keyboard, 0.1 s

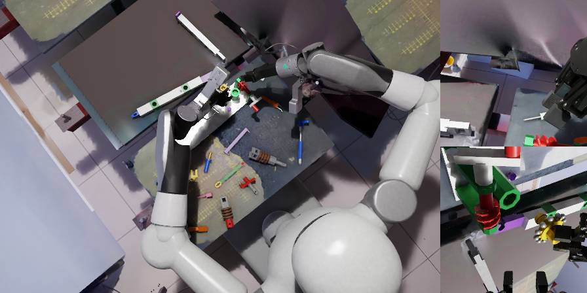R 89 1147 319, -67 74 3, -61 -53 -58, 21. L 8 1178 285, 45 70 55, 78 -1 -63, 19. Camera 1302, 0 100 8, 100 0 0

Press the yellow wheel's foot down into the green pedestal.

R> x1 L> d9 f3 e2 x19
